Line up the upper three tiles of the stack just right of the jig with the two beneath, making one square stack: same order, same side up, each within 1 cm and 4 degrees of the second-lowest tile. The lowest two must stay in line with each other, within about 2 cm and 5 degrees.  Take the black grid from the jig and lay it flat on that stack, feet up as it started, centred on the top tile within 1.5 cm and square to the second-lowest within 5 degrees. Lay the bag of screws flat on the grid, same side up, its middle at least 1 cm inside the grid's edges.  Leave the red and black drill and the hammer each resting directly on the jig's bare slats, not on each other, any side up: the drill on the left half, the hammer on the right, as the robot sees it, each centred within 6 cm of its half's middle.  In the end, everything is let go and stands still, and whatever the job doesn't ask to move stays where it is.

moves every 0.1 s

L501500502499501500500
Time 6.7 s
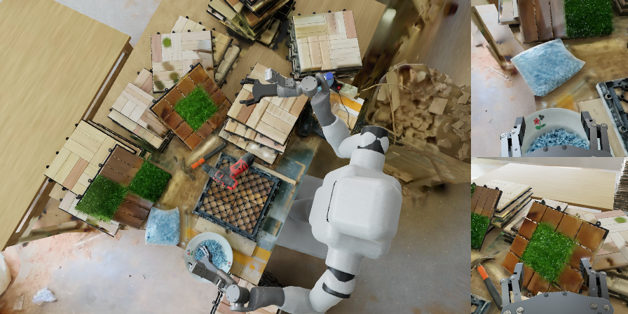C581 R507794361403526503503500600072e618822313 L461832202432558544553497585073e579818160

L502500504499502500500
L504500509497505500500
L506500513496507500500
L509500519494511500500
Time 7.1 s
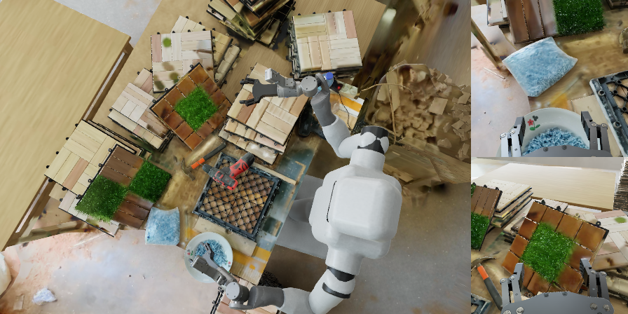C581 R507794361403526503503500600072e618822313 L463832206436561547559501581073e578816157

L511500523492513500500
L512499527491514500500
L513500530491515499500
L513500530491516500500
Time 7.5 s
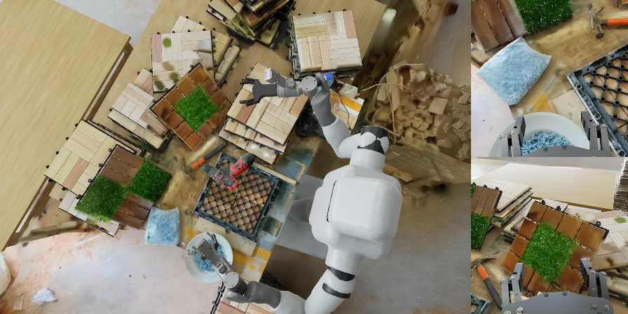C581 R507794361403526503503500600072e618822313 L468833217447567551575509566073e571811151

L513500529491516500500
L514500529491516500500e471480486
L513499529490516500500e468479489
L512500528490516500500
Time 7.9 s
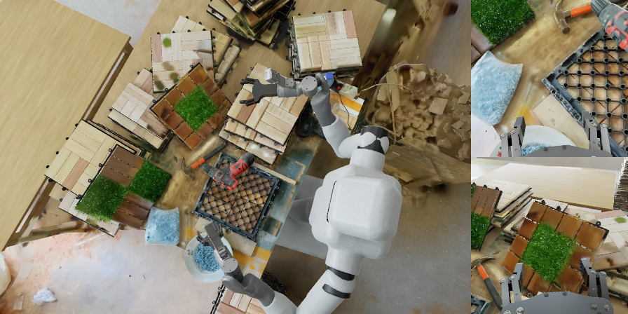C581 R507794361403526503503500600072e618822313 L474833229460574553588516545073e559804146

L512499529491516500500
L512500528491516500500
L512500528491516500500
L512500528490516500500
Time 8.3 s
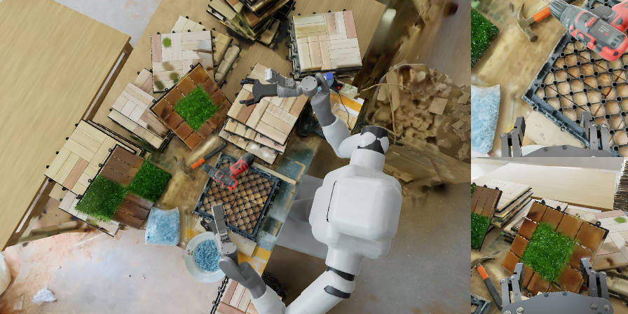C581 R507794361403526503503500600072e618822313 L479833240471581552595519524073e547798148

L512499528490515500500
L511498529491515500500
L512499530492516500500
L511499530491516500500
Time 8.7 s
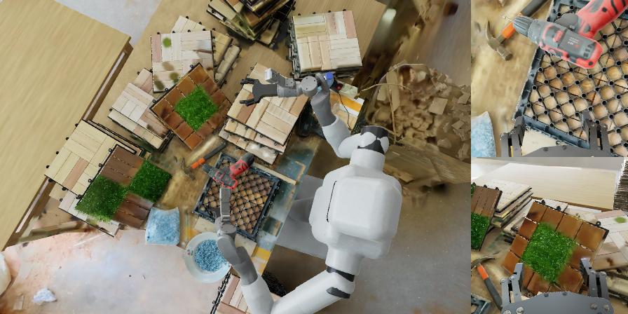C581 R507794361403526503503500600072e618822313 L485834253485588544598519496073e532791156

L512499530491516500500
L512499530492516501500e469473528
L512500529491516500500e470470529
L509499528490516501500
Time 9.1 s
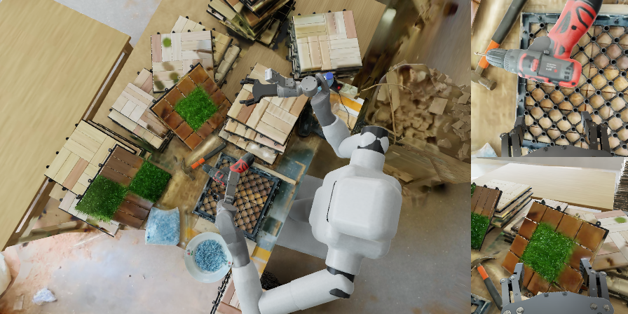C581 R507794361403526503503500600072e618822313 L491834265495593535594516471073e520781168

L510498530491516501500
L511499529491516500500
L511500529491516500500e483469541
L511500529491515500500e486466543
